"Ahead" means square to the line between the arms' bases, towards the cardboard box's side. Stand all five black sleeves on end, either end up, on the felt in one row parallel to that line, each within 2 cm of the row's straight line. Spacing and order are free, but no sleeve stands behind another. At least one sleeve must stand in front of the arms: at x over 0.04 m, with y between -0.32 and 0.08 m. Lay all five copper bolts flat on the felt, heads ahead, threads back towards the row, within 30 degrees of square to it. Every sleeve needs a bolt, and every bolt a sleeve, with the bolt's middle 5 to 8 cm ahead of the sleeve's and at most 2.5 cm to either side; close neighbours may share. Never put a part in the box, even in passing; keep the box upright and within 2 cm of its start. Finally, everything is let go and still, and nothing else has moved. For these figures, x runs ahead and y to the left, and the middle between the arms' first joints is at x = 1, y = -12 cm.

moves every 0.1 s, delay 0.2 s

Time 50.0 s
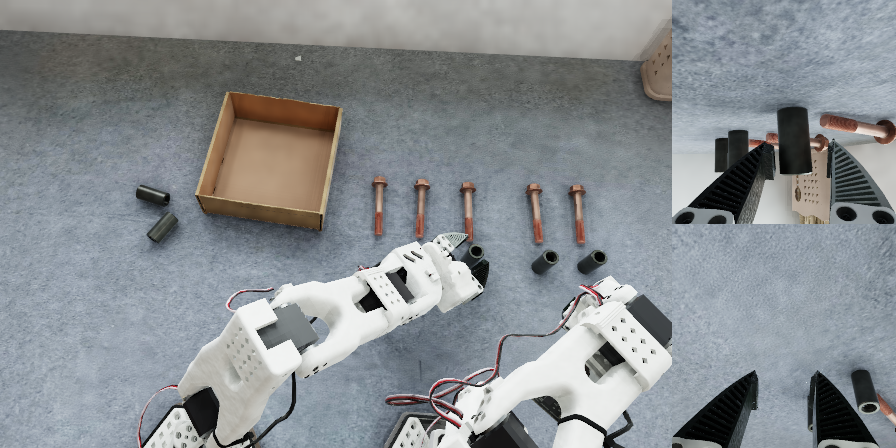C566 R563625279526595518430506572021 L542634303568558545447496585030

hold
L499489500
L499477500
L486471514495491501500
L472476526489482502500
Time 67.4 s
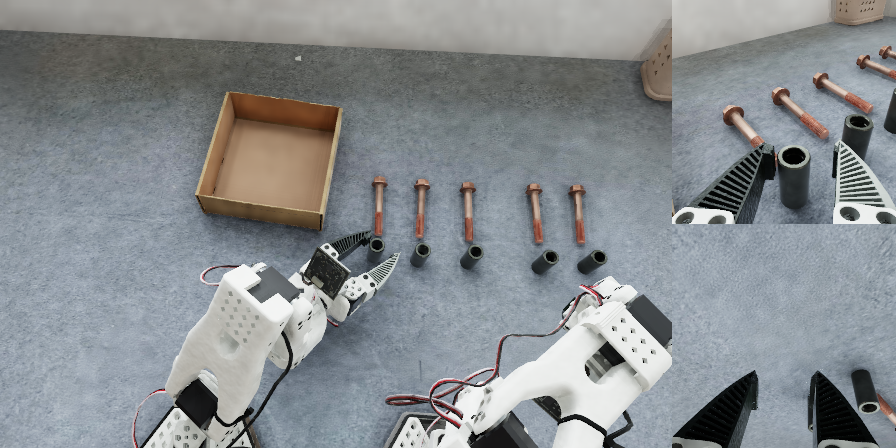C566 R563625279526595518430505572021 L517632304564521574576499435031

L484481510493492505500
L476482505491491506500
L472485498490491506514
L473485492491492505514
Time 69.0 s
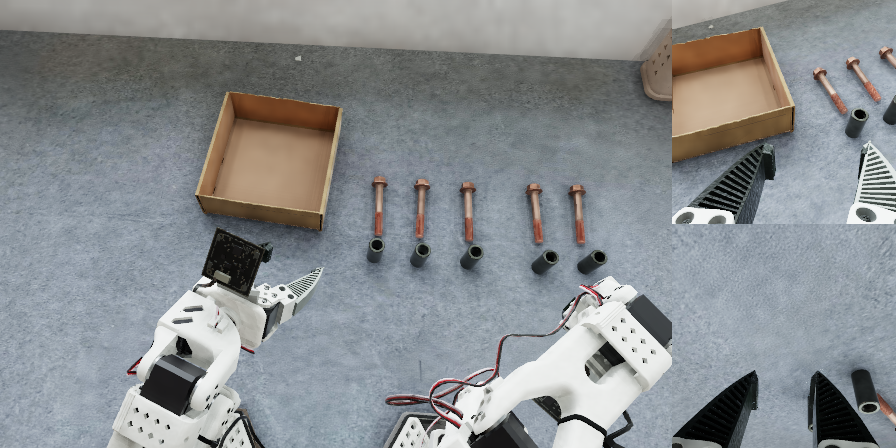C566 R563625279526595518430505572021 L492614293537552577590499457045

L499502500
L499502500
hold
hold
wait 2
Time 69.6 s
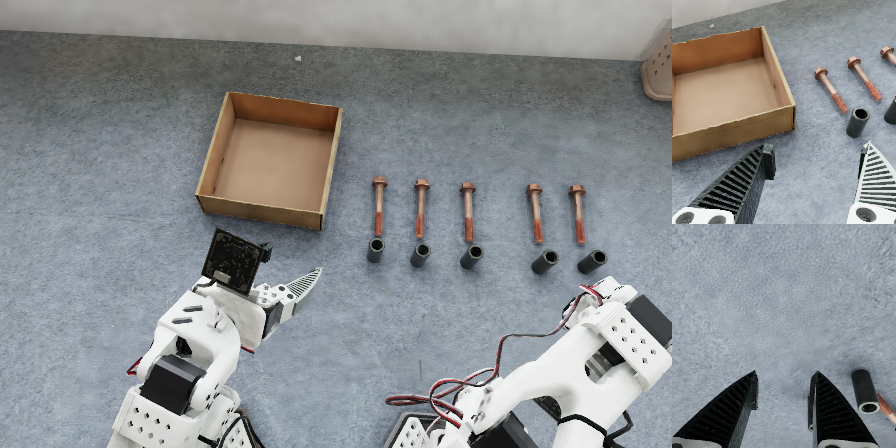C566 R563625279526595518430505572021 L492614293537552577591499458045

hold
hold
hold
hold
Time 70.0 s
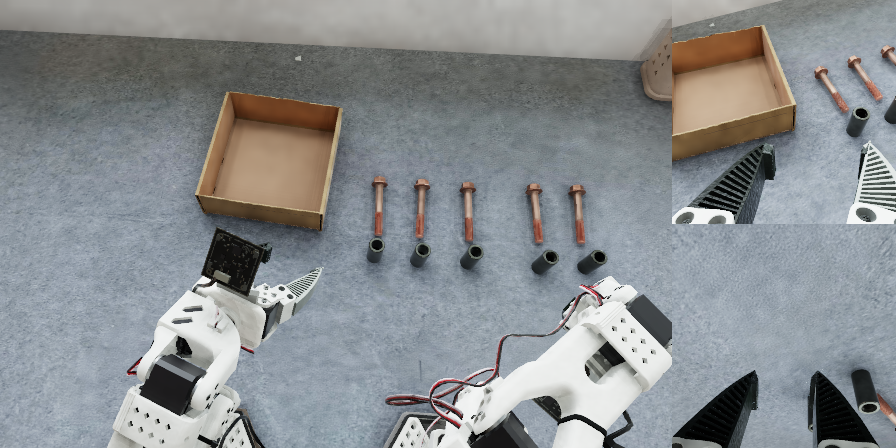C566 R563625279526595518430505572021 L491614293536553577591499458045

hold
hold
hold
hold
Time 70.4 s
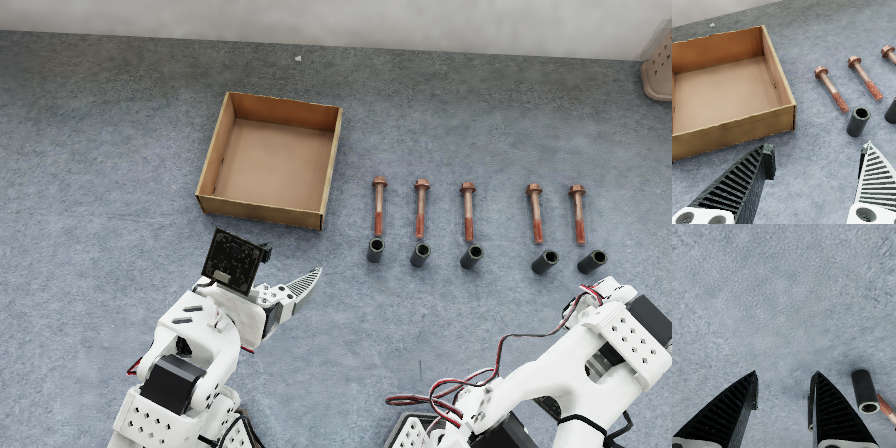C566 R563625279526595518430505572021 L491614293536553577591499458045

done
